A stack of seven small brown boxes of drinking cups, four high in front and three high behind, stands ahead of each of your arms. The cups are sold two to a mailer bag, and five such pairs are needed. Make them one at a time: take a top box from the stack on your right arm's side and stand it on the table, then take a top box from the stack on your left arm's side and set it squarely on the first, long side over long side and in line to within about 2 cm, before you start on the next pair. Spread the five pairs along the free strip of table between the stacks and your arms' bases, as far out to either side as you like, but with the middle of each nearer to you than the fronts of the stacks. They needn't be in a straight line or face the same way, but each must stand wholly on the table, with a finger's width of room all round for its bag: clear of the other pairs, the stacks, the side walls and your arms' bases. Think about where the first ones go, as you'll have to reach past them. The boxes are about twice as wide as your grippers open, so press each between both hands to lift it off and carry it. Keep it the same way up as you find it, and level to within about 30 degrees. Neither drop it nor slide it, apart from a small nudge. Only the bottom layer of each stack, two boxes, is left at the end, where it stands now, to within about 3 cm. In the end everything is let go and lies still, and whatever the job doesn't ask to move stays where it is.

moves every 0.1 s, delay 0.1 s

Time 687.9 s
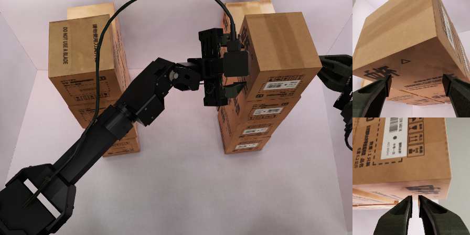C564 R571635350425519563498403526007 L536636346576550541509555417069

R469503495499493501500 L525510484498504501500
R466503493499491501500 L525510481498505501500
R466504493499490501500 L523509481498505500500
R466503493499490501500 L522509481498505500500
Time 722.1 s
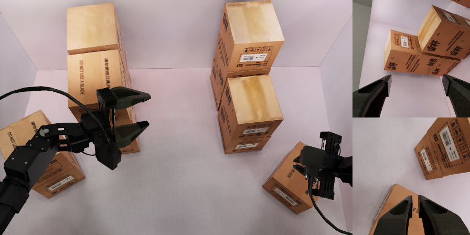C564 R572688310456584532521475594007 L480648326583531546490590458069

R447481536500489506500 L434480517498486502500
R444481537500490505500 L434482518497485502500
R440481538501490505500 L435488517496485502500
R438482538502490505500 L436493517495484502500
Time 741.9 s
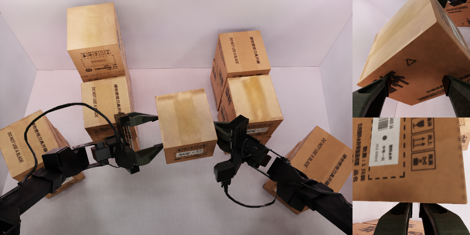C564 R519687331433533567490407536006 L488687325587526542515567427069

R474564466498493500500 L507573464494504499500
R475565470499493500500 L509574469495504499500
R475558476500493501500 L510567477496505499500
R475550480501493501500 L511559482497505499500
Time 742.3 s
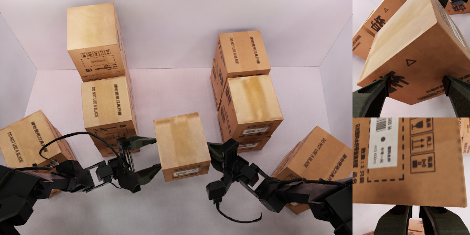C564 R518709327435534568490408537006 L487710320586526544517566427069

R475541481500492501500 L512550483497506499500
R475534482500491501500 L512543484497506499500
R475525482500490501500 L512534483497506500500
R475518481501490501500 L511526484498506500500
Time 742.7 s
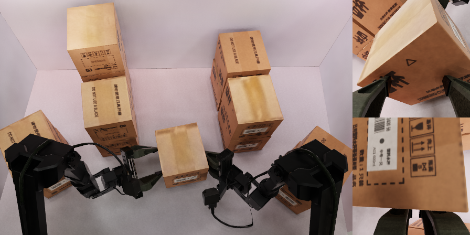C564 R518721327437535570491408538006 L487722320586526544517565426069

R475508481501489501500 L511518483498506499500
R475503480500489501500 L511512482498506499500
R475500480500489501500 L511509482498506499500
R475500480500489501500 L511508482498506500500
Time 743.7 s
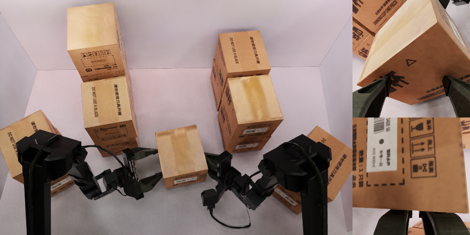C564 R518725328438534570492408537006 L487726320586526544518566427069

R477509481501486503500 L514516480499504502500
R477508481500487503500 L513515480499505501500
R476505479500487502500 L512512480498505500500
R476502479500487501500 L512512479497506500500
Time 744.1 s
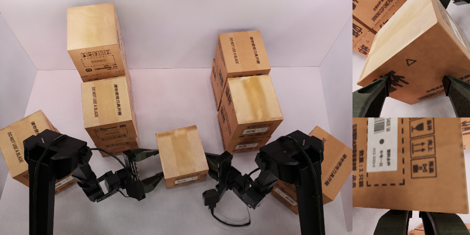C564 R518728329436531570493407535006 L487728321584527547519567428069

R489503485499492501500 L505513482496504501500
R503504492498496500500 L498513485496502501500
R507504492498496500500 L492513481495502501500
R512505493497497500500 L487513479494502501500
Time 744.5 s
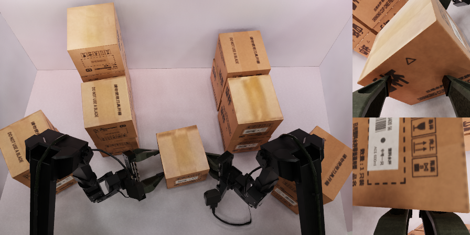C564 R519728329434531568492406535006 L487728320584526547519568429069

R512500494498499499500 L487505482494502501500
R510496494499501499500 L488498486494501501500
R508487493500502498500 L488487486493502501500
R509479493502504497500 L486480484492503500500
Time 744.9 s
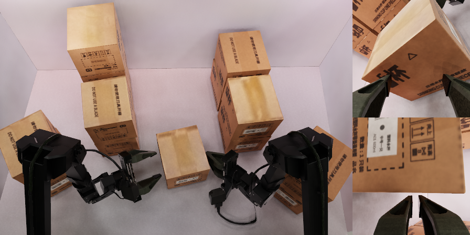C564 R522727329435531569492406534006 L484725319585527546518566427069

R509473493503504497500 L482472484492502500500
R508471492503504497500 L479466484491501501500
R505466495505503497500 L475460484492501502500
R502461498506503497500 L471457485493500502500
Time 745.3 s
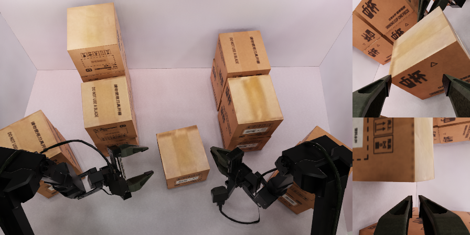C564 R526715330441528576492405528006 L478708317586529543518562424069

R493458505507501498500 L467456494495499503500
R484457511508499500500 L467457501495498503500
R475461516507497501500 L464462509494497505500
R468462521506496501500 L462466517494497506500
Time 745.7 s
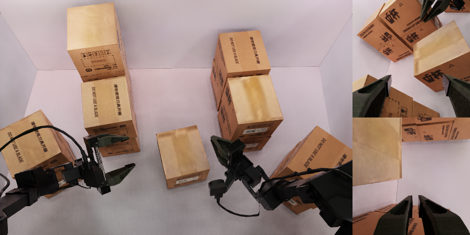C564 R523701333443522579492402520006 L467691318583531545520560422069

R461463527505495502500 L457471525492496507500
R456463532505495502500 L455474530491496508500
R455470538504496502500 L451482536488496508500
R455475542503496502500 L449488541487496508500
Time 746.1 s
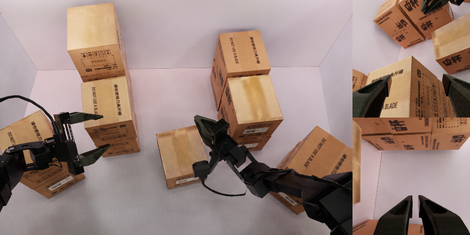C564 R510688344439515578493401513006 L451677327577541548520556420069

R457479545502497502500 L449495546486497507500
R458479548502498502500 L449499549486497507500
R459479549503498502500 L453502552487498507500
R459478549504497502500 L456504554488499507500
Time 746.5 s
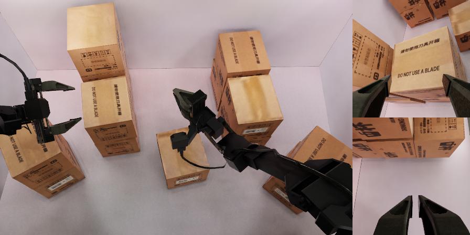C564 R494678363437510577496400509006 L431669345569556546520547414069

R460478549504498502500 L466507557488500506500
R460478548504498502500 L472510558488501505500
R461479544504498502500 L481510558490501505500
R463479542504498502500 L488509558492502504500
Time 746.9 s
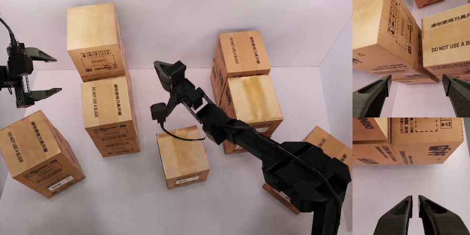C564 R481671380436505577498400505006 L419666365563566541519539410069

R468480536504499502500 L497509551494502503500
R472482530504499502500 L501509545495502502500
R478485523504499502500 L501510536496501501500
R481487517503499502500 L503511529496501500500
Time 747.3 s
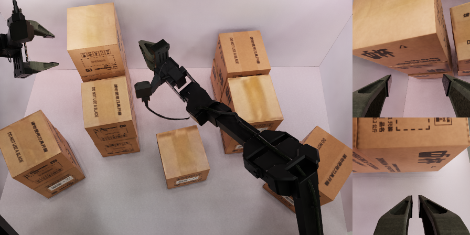C564 R472667392436501577500400501006 L417664380561569539517537409069

R486490511 L503512520497501500500
R489490507 L503512515
R492493503 L503512509
R494493500 L503514505497501499500
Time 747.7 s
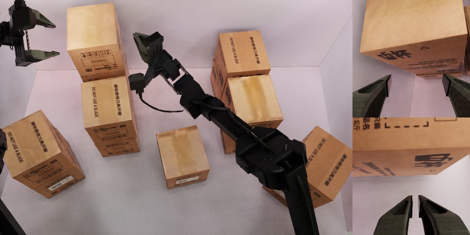C564 R469666396436500577501400500006 L417663385560570539517537409069

R496492498 L502515503497501499500
R496493498 L503515502497501499500
R496492498 L503515502497501499500
R495491497 L502515502497500499500
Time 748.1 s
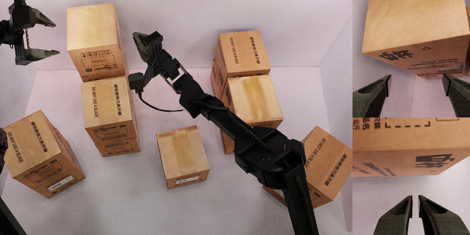C564 R469666396436500577501400500006 L417663386560570539516537408069

R496494498 L503512502
R497495498 L502508501
R499496499 L501505500
R500496500 L501502500
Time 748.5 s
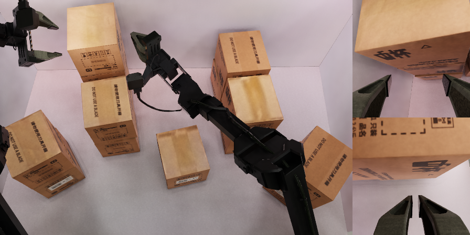C564 R468665395435499576501400500006 L418666386561570537516535408069

R501497501
R500497500
R501498500
R501498500
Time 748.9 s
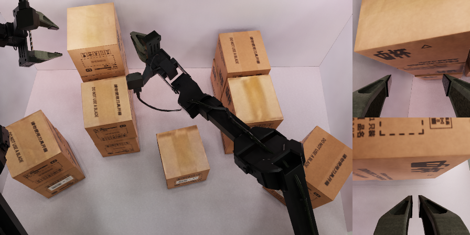C564 R468665395435499576501400500006 L418666386561570537517534408069

R501498500
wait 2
R502499501
hold
R492501499 L508500501
R484506498501501499500 L515500503
R476507496 L522500503500501500500
R471512494 L524498502
R458511481499496499500 L535495500501504500500
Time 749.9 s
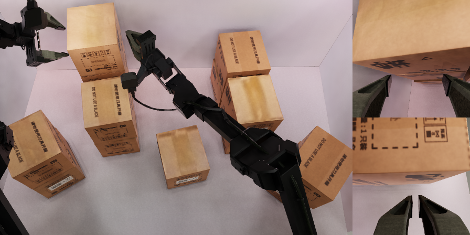C564 R462663394436497577501400497006 L424668387562570536516533407069

R446511469499493498500 L546491498502507499500
R448511466499492498500 L545489497502508498500
R442511458500489498500 L551488495502509498500
R444511457500489498500 L550488494502510498500
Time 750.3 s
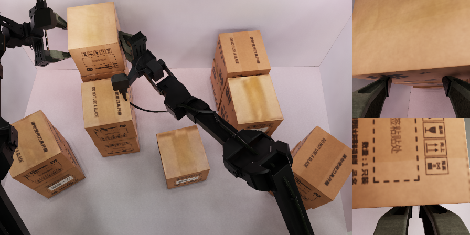C564 R459663394436497577502400498006 L426668388561570536517533407069

R445511457500489498500 L549487494502510498500
R448510459500490498500 L547487495502509498500
R448509459500490498500 L546487494502509498500
R449500459500490499500 L546481495503509498500
R449491459501490499500 L546475495503509498500
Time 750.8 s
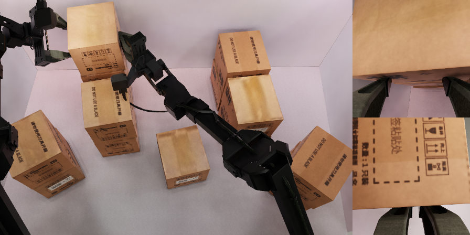C564 R459663394436497577501400498006 L426668388561570536517533407069

R452482457501490499500 L549462493504510499500
R454472456501490499500 L550451491505510499500
R462471452501490499500 L556453486504509499500
R469475450501491499500 L561457481503508500500
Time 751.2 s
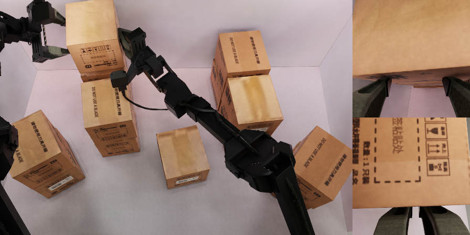C564 R459658393436498577501400498006 L427663387561571535517532407069

R466488453500491499500 L558466484504509499500
R461498459500491499500 L554474488504509498500
R457505463500491499500 L550480491504510497500
R456505464500491499500 L549481492504510497500
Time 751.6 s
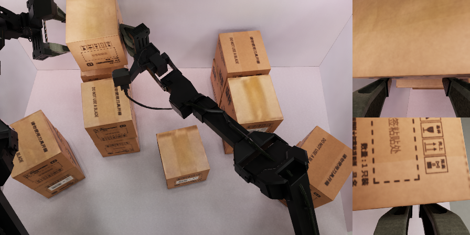C564 R462652390436497577502400497006 L430658385559572536517532407069

R456505464500491499500 L549480492504509497500
R456505464500491498500 L548480492504509498500
R456505464500491498500 L548480492504510498500
R456505464500491498500 L549480492504510497500
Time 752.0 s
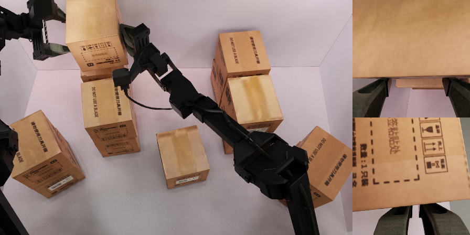C564 R462652390436497577502400497006 L430659385559573536517532407069

R456505464500491499500 L548480492504509497500
R465503460500491498500 L554477487504509498500
R473502457500491498500 L561475482504509498500
R485502453500492498500 L570475474504508498500
R493504450499493498500 L576476469503508498500
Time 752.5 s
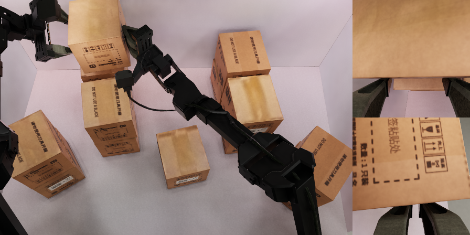C564 R466651387436497577501400497006 L434658382558573536517532407069

R504507445499493498500 L583479461503508499500
R513510442500493498500 L588483455503507499500
R519514438499493498500 L590486449503507499500
R523518436499493498500 L589489445503507498500
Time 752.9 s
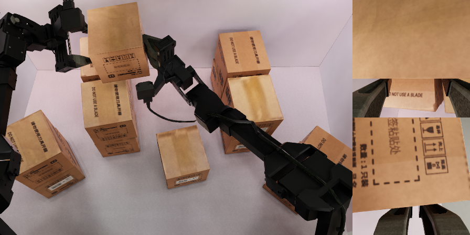C564 R480650378438497578501400497006 L448657373556575536517532407069

R523522434498493497500 L585493441502507498500
R522524433498493497500 L580496438502506498500
R518529432498493497500 L571502435502505499500
R514535430498493496500 L564507433502504499500
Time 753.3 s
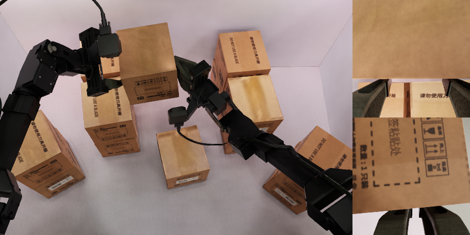C564 R501654360439497579502400497006 L469659355554576536518532407069

R506543429498491496500 L551516433502503500500
R499549429498489496500 L542524433502503500500
R495561433497487496500 L534534437502502501500
R494570437496486495500 L530540441502501501500
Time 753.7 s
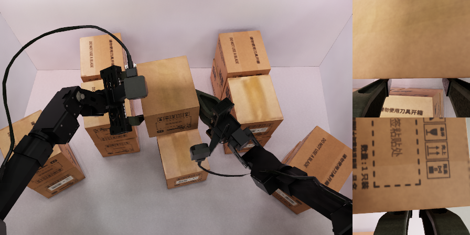C564 R510663344438497578502400497006 L478668337551577538520532407069

R495569445496485496500 L529542452502501500500
R498564452496486496500 L532541461502501500500
R497555461496487497500 L530535472
R494549467496488497500 L526532479501503499500
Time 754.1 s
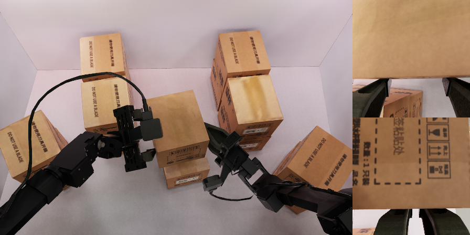C564 R515681331433498574501400498006 L483684323548578540523533408069

R489541473496489497500 L521525487501504499500
R486534476497490497500 L518519490501504499500
R484525478497491497500 L515510492501504500500
R483519479497491497500 L515503494501504500500
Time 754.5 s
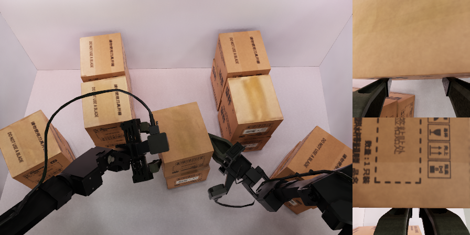C564 R518690329431498572501400498006 L486693320548578541524533409069

R482515480497491497500 L515500494501504500500
R482515480497491497500 L514500494501504499500
R482515480497491497500 L514499495501505499500
R483515480497491497500 L514499495501504500500
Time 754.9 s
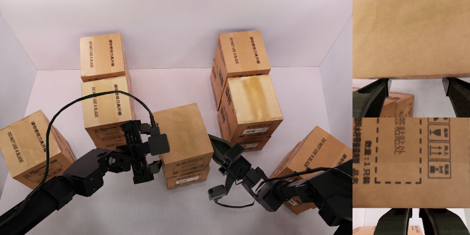C564 R518690329431498572501400498006 L486693320548578540524533409069

R483515480496491497500 L514498495501504500500
R482514480496491497500 L514498495501505500500
R483515480496491497500 L514498496501505499500
R483515480496491497500 L514498495501504499500
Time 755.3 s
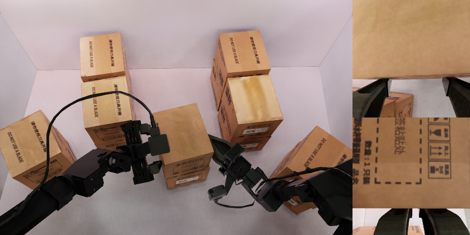C564 R518690329431498572501400498006 L486693320548578540524532408069

R483514480496491497500 L514498496501504499500
R482514480497491497500 L514498496502504499500
R485519479497493497500 L516504496502506499500
R487524478498494496500 L517510496503508499500
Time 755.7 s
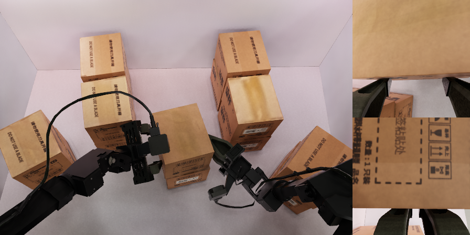C564 R518690329431498573501400498006 L486693320548578540524533408069

R486526477497494496500 L516511495502507499500
R484524477497493497500 L514511494501506499500
R482520478496492497500 L513507494501505499500
R481517478496491497500 L512504494501504500500
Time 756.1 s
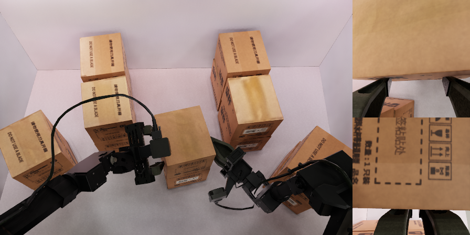C564 R520693329434497575500400497006 L488697320551576540521535409069

R494517485495495497500 L502501497500502501500
R507516493495499497500 L494500499500501501500
R512516494495499497500 L489500498
R518515496495500498500 L485499498
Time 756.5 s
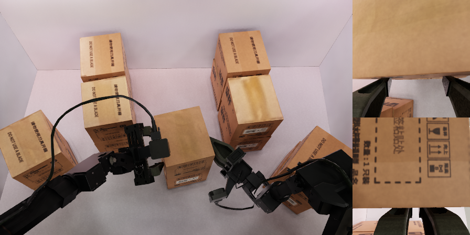C564 R520694328433497574500400496006 L487697320551576540520534408069

R516509494495501498500 L487496503
R513504491494501498500 L490493507502500500500
R510499486491501499500 L490486512503501500500
R512498483489501499500 L489480516504502500500
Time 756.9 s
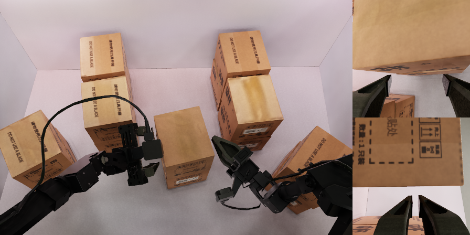C564 R524691327433499575500400498006 L483695320552576540519535409069

R516493484487501500500 L486471522505502500500
R519489485486502500500 L484466525506503500500
R521483494487502501500 L484463530507503500500
R521479503489501501500 L486461533507503500500
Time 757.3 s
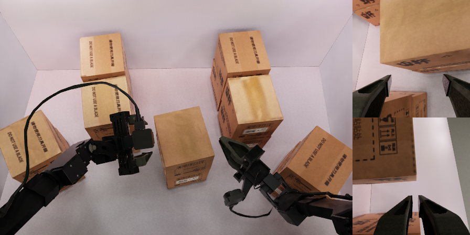C564 R528682324434503575504400508006 L479686325553574542517539410069

R527480516489502500500 L494467537507503500500
R529480527490503499500 L500474540506503500500
R535487538488503497500 L510482543505503499500
R539493546486502497500 L517486546505503499500
